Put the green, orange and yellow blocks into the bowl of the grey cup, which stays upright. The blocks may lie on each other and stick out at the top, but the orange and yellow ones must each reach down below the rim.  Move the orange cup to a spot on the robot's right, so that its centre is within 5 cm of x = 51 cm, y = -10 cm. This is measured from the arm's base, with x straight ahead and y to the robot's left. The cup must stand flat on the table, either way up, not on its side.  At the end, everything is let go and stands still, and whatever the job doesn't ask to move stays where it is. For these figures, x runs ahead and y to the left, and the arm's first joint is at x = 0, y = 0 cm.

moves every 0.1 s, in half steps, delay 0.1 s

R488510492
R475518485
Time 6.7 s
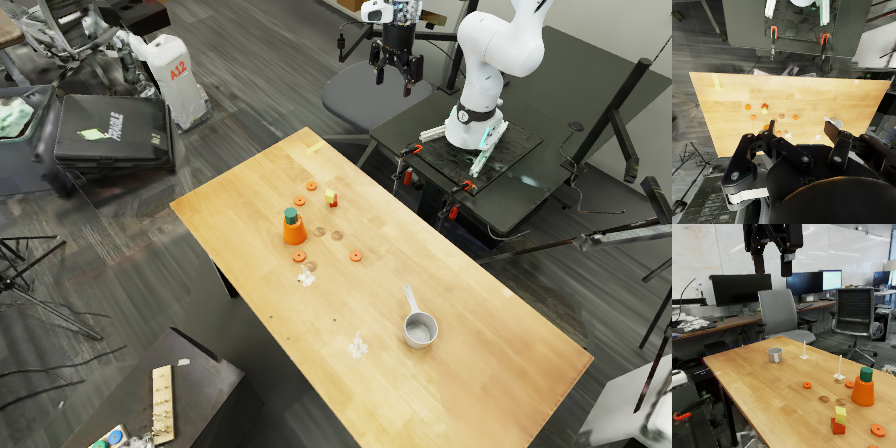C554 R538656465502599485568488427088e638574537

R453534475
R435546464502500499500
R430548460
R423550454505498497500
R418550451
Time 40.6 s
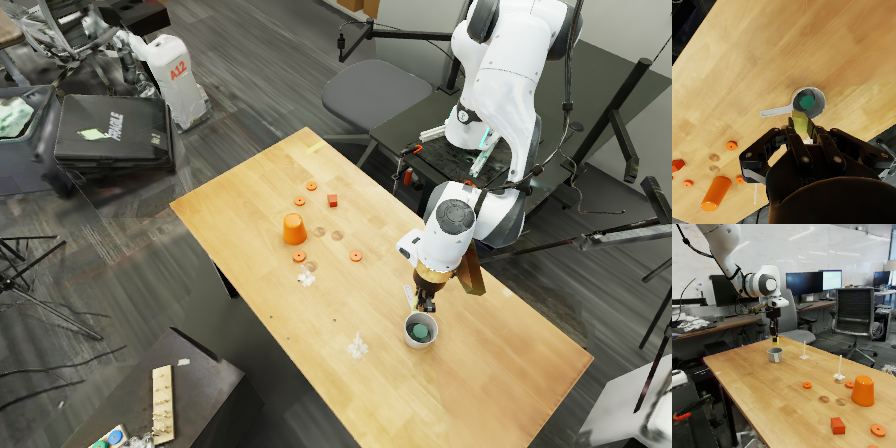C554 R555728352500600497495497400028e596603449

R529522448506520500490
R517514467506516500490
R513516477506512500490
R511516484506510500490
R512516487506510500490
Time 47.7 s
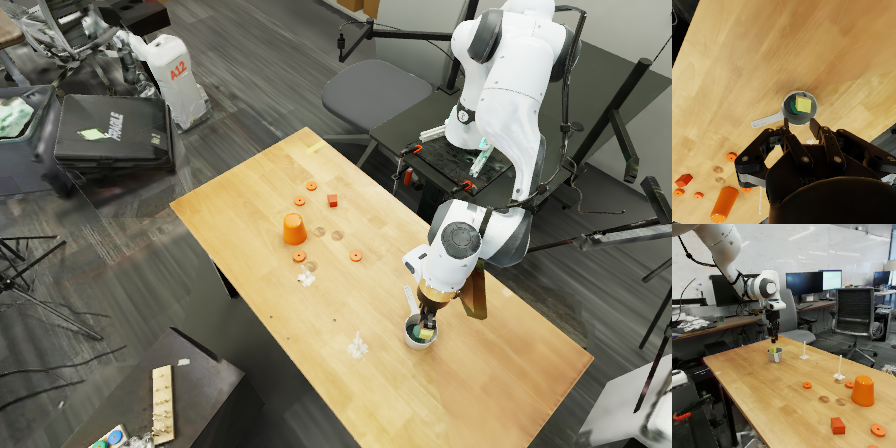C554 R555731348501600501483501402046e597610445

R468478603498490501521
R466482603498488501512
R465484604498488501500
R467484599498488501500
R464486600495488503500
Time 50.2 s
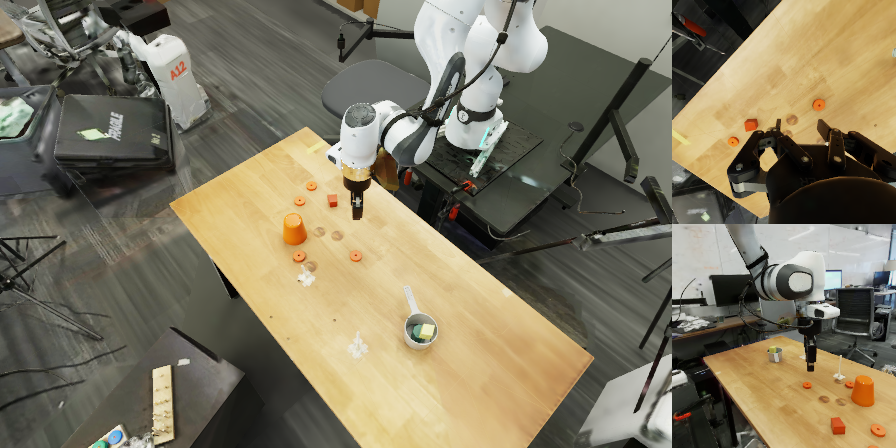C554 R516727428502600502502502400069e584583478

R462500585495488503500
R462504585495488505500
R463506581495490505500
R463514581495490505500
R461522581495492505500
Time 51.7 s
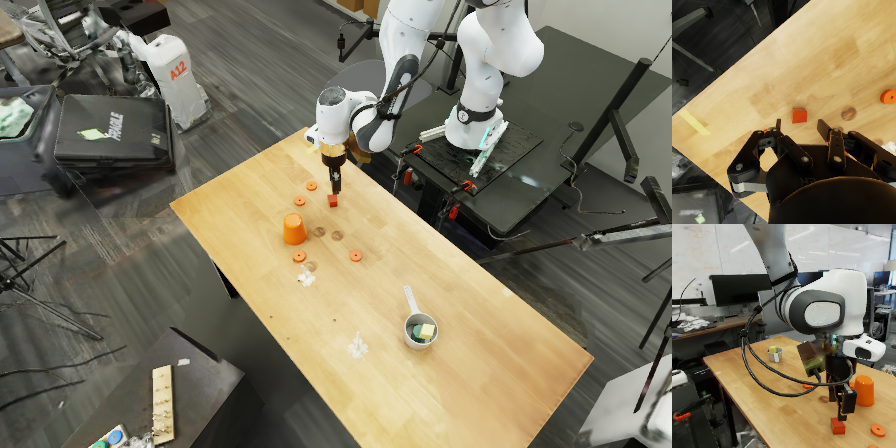C554 R501742462503600502511502401069e570588484

R482526499496496505500
R482526499496496505500
R483526502496498505500
R483522502496498505500
R483516502496498505500
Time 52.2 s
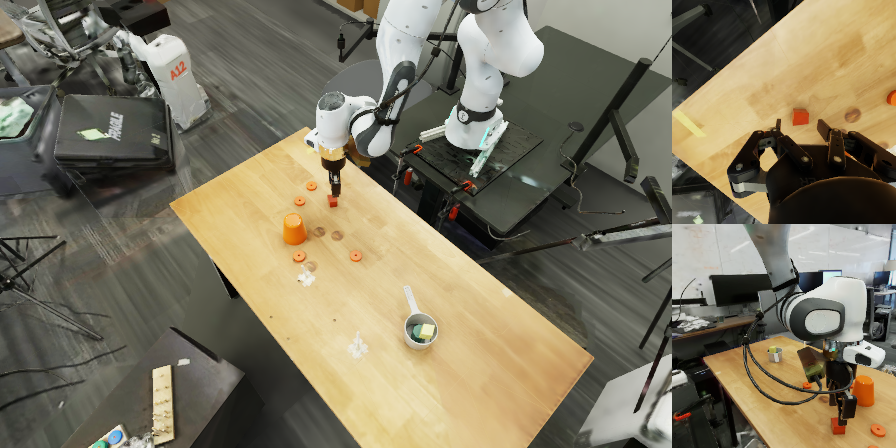C554 R501746462503600502511502401069e568590483

R484510500496498505500
R484508500496496505500
R484506500495496505500
R487506501
R491506502
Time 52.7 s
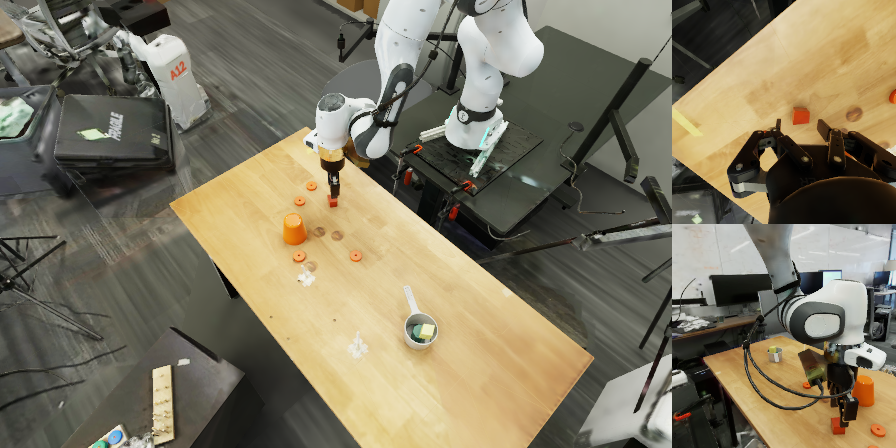C554 R500747462501600501512501401069e567591482

R496504501
hold
hold
hold
hold
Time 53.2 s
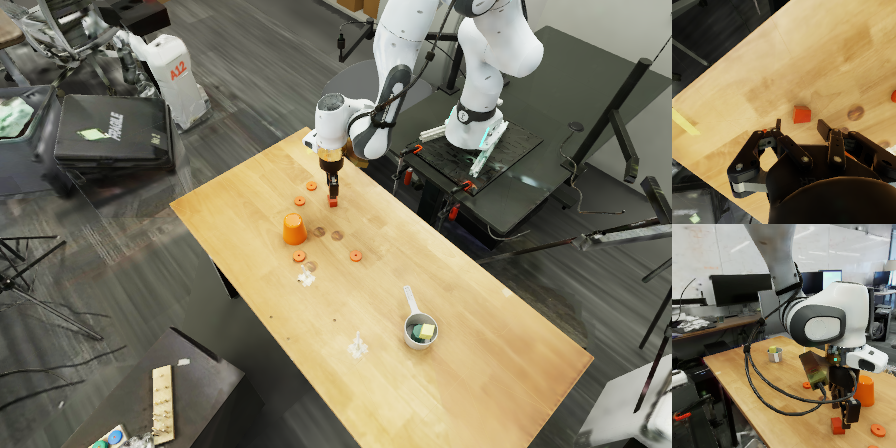C554 R499748462501600500513500401069e566592482

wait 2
R503508490
R503518482502502501500
R501518482
R500526484502504501490
R501528488502504501490
R500528492502506501493
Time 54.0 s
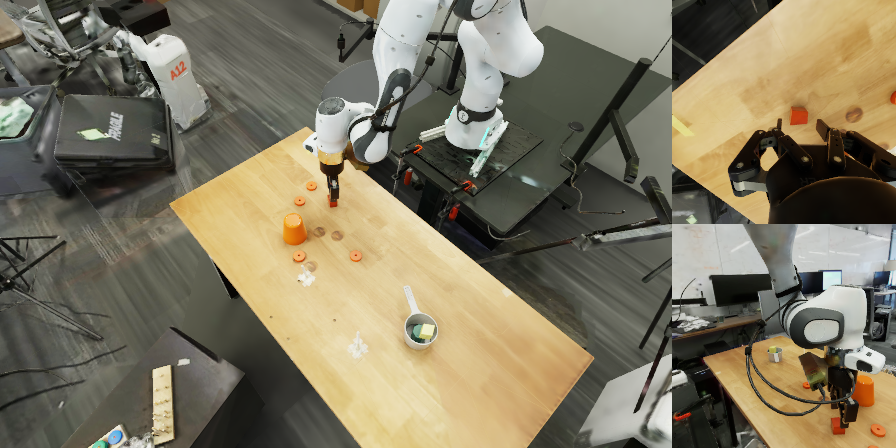C554 R499750460501600500514500401062e565594481

R502528494
R499522496
R501520496
R503520497
R504518499
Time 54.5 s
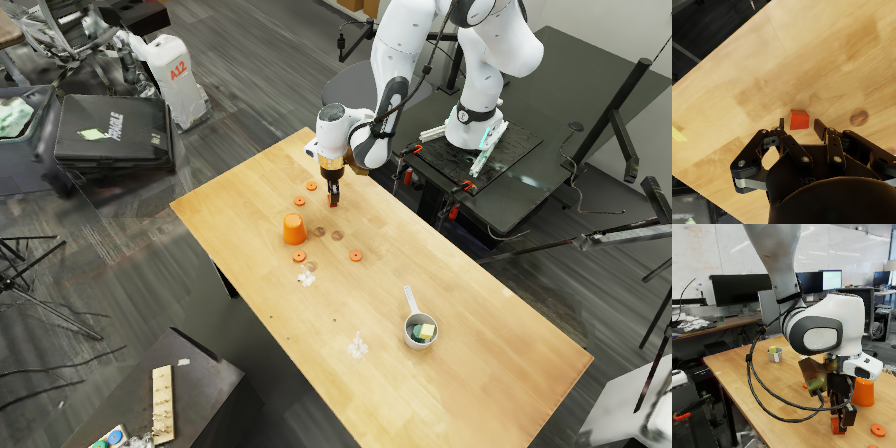C554 R499754459501600500513500401058e563596480

R502514499
R501508498
R499504498
hold
hold
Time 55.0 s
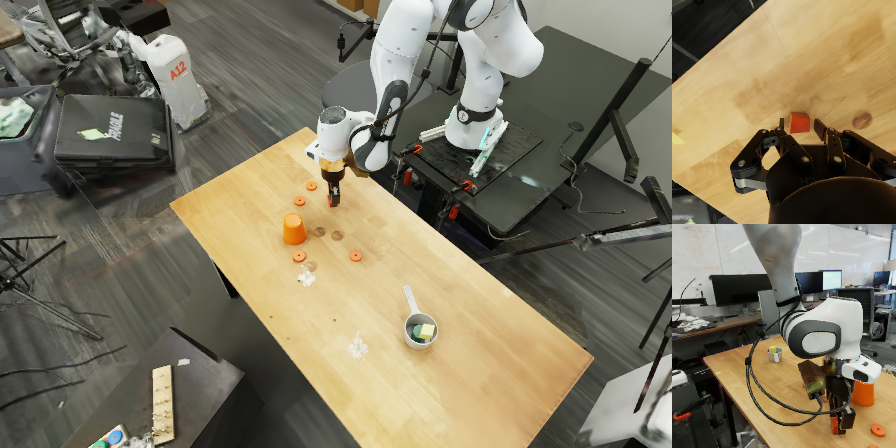C554 R500756459501600500513500401058e563597479

hold
R501502498500504500460
R502502501500502500460
R500502500500500500460
R499502502500500500460
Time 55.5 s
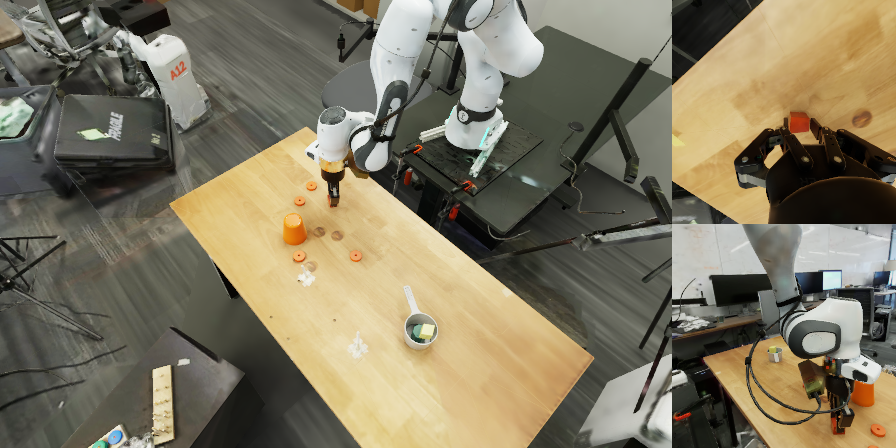C554 R500756459501600500511500401041e562598479

R499500502500500500465
R499500502500500500467
R499500502500500500467
R499500502500500500467
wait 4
R504482501
R508464502
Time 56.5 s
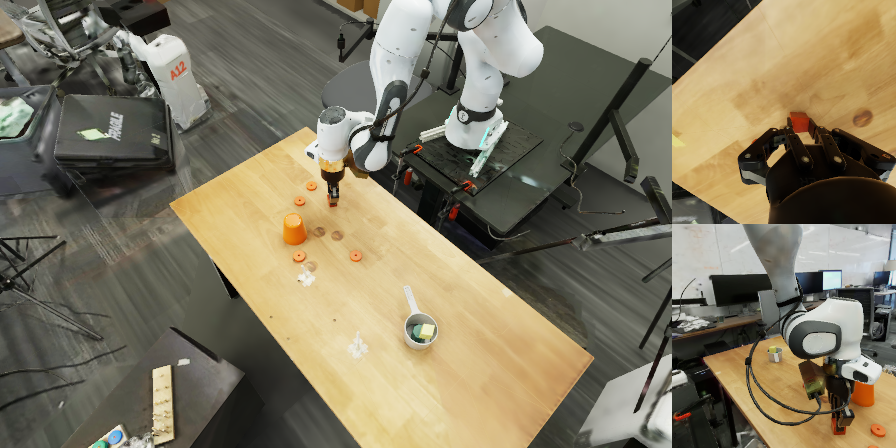C554 R500756459500600500510500401033e563597479

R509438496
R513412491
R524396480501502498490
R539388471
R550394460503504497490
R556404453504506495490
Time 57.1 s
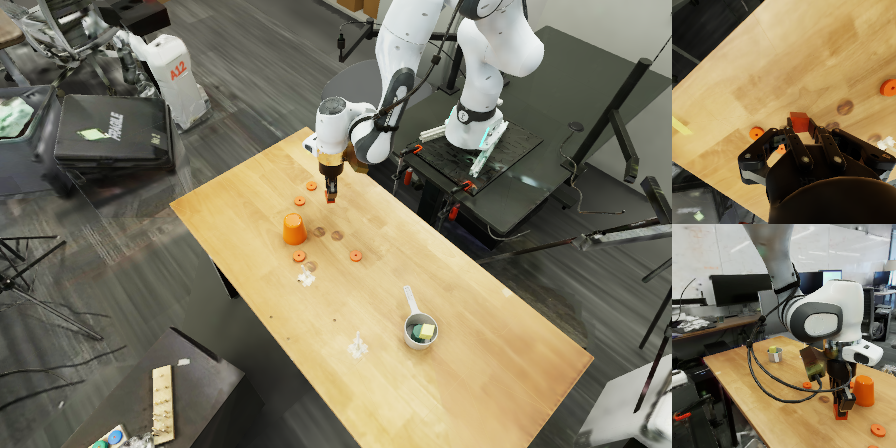C554 R498745455498600499509499400032e568592480

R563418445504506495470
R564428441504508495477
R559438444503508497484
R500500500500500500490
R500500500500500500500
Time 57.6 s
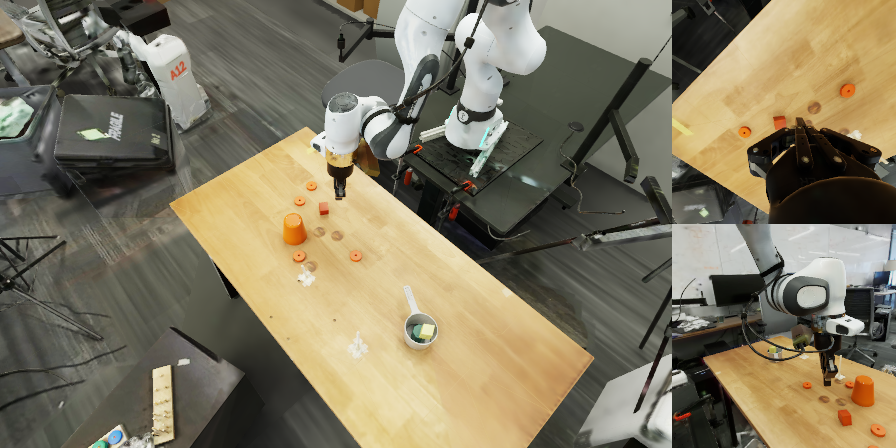C554 R505733441498600498505498400001e577585480

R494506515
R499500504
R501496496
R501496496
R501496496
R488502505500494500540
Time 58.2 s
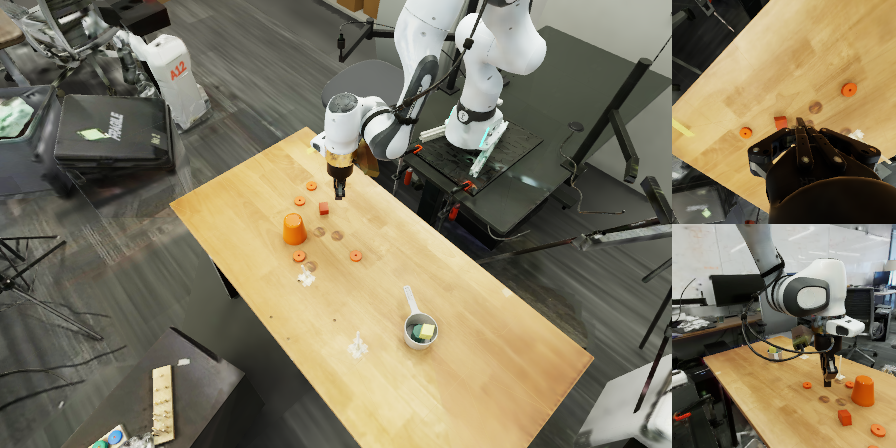C554 R504734443499600499504499400000e577586480

R476510512500490500540
R458526524501484498540
R448538531501480498540
R448544531501480496540
R454542525501482496537
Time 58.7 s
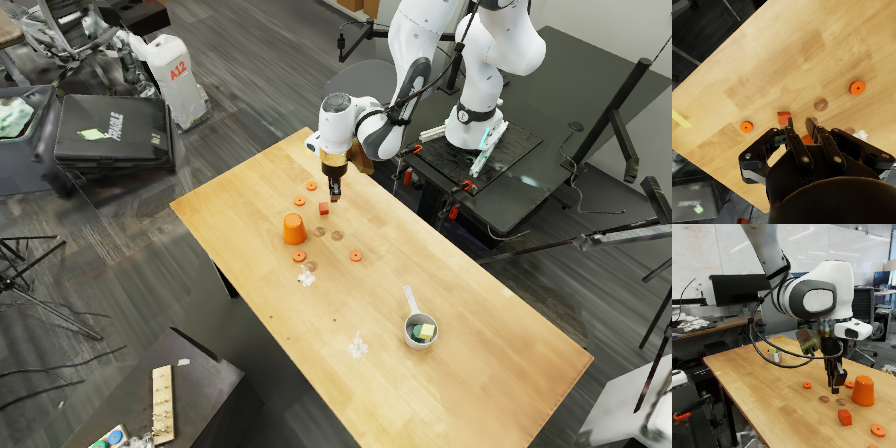C554 R499737446498600499511500401035e574588480

R470530510499486498529
R481528503499488498520
R486524498499490498510
R488524499499490498500
R487522501499492498500
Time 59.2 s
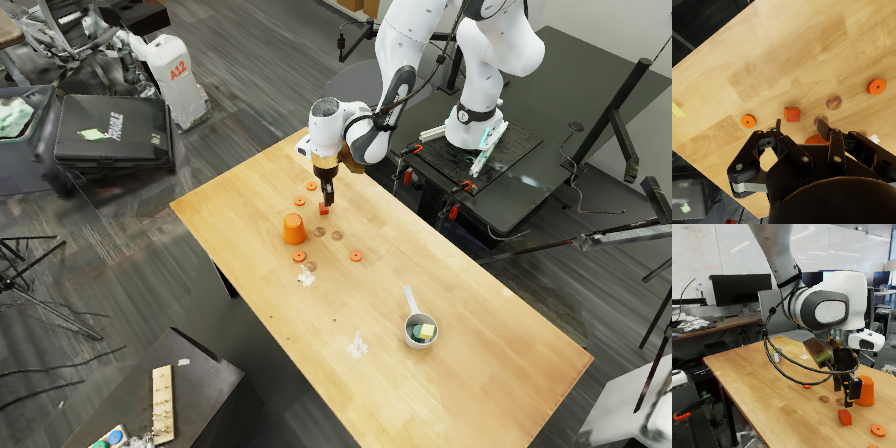C554 R494742450500600500518500402069e568592479

R489520501499494498500
R492520500498494499500
R492520498498494499500
R494520498498494499500
R497516497
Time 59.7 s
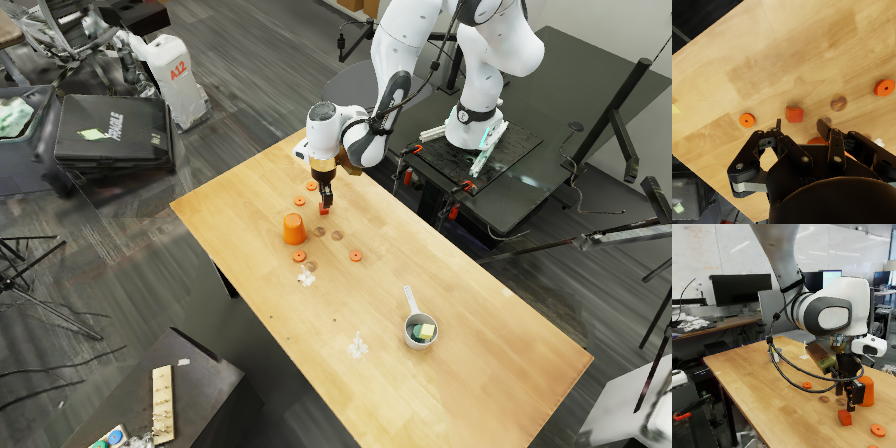C554 R493745450500600501521501402068e566595478

R497510497
R497506497
R497502497
hold
hold
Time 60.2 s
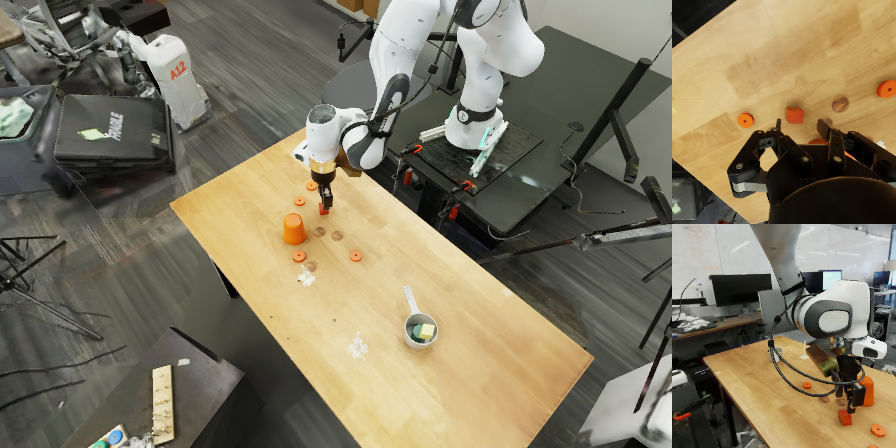C554 R492747450500600501522500403068e565596478

hold
hold
hold
hold
hold
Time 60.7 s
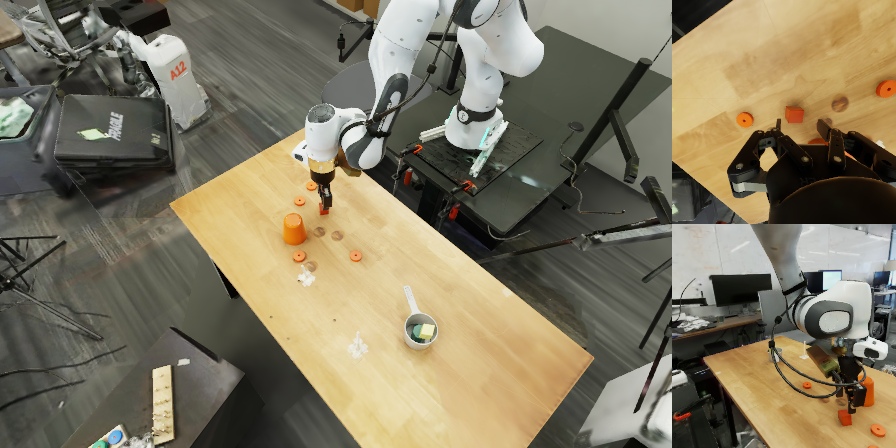C554 R492747450500600500523500403068e564596478

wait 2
R496516501
R492528500
R492530500
R494534500500500500490
R496532499500500500490
R496530499500500500493
R498526499
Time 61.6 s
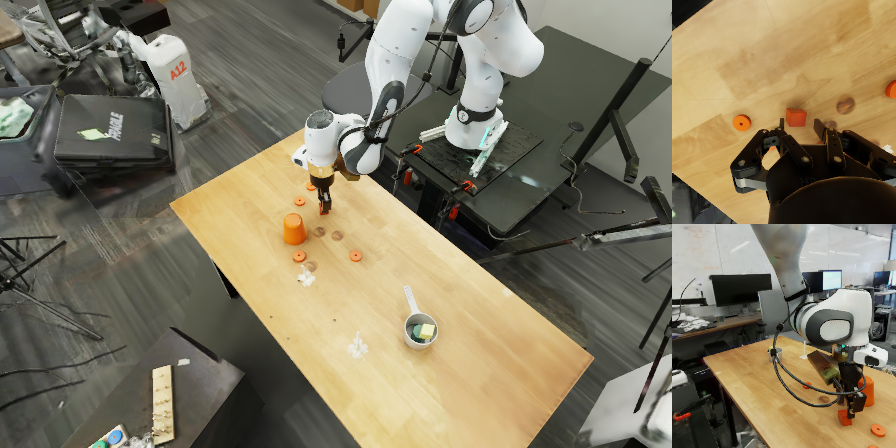C554 R492752450501600500523500403058e562599477

R498520499
R498518499
R500516500
R502516501
R502512501
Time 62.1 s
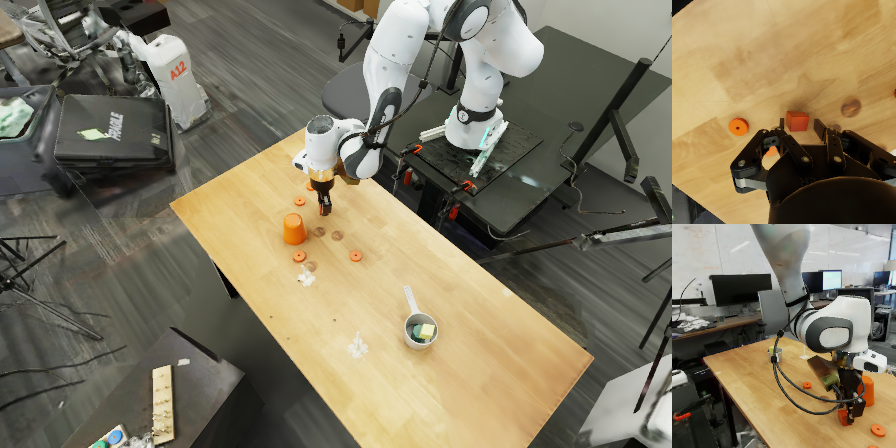C554 R492756450501600500523500403058e560602476

R500508500
hold
hold
hold
hold
R499500502500500500460
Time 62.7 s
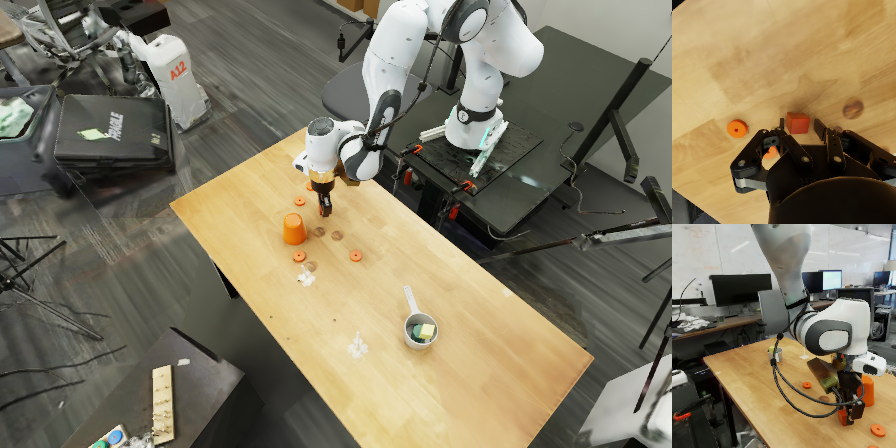C554 R492757450501600500523500403058e560603476

R499500502500500500460
R500500500500500500460
R500500500500500500460
R500500500500500500465
R500500500500500500465
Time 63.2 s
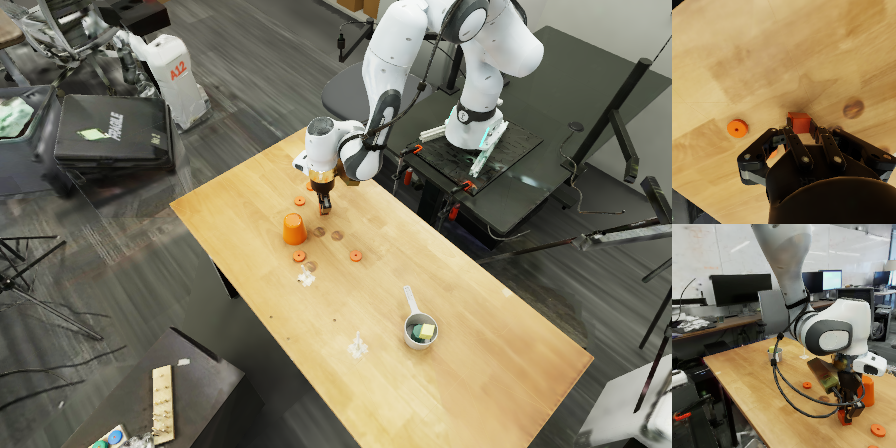C554 R492757450501600500523500403035e560603476

R500500500500500500465
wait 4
R504480501
R506462502
R509434496
R515408492500504500490
R528394483
R544388477503508497490
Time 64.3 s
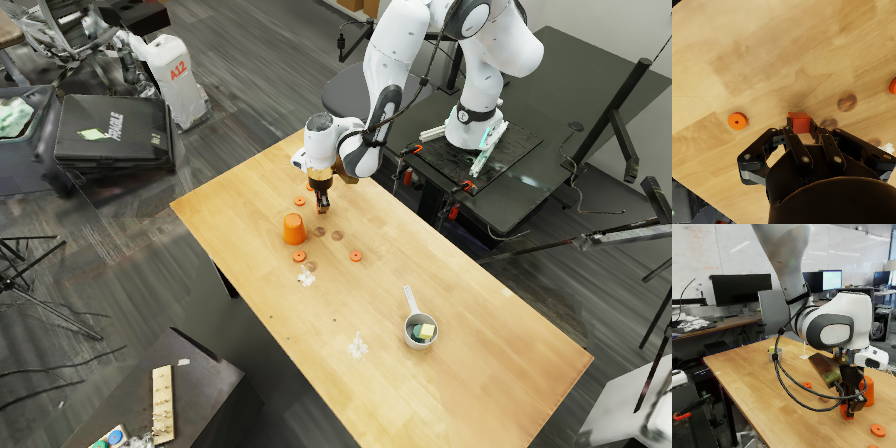C554 R490752448499600498523499403035e562600477

R557396466504512495490
R565406460505514495490
R571420453505514495490
R572432449507516496490
R570440451507516496490
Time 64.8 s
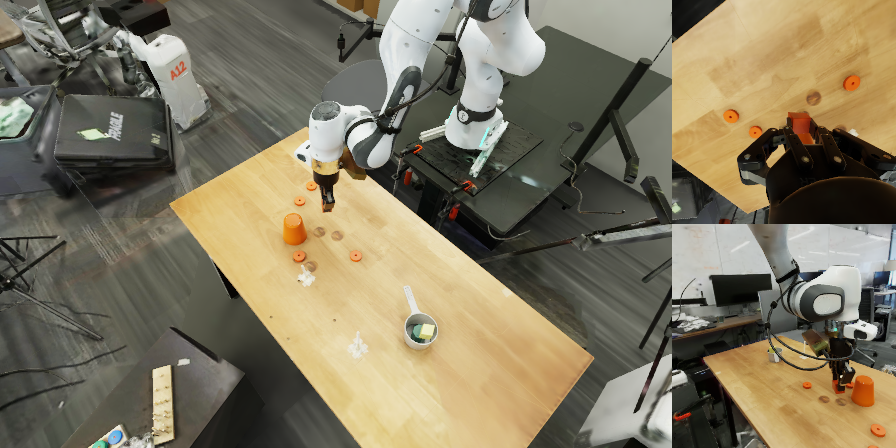C554 R496737437499600496518497402035e571591477

R570448451507516498490
R568454450507516498490
R565458451509516498490
R566462450509518498490
R562466447509518498490
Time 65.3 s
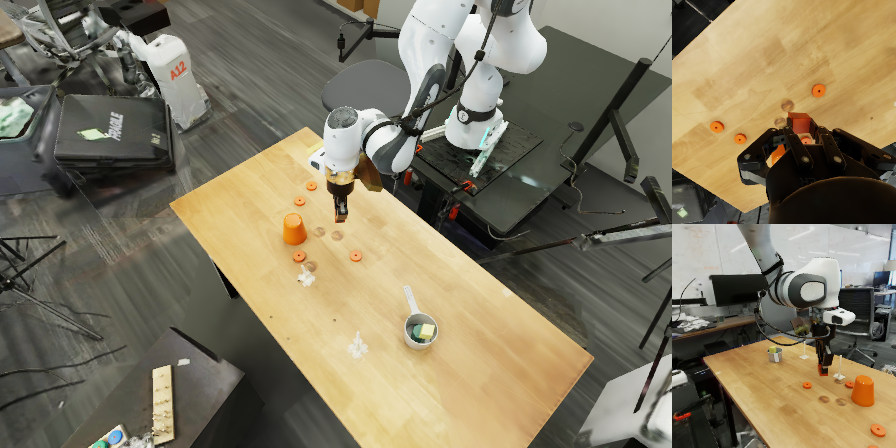C554 R506731422500600496511496401035e578588474

R558468446509518498490
R555470443509518498490
R554472440509520498490
R549476441509520498490
R550480439508520500490
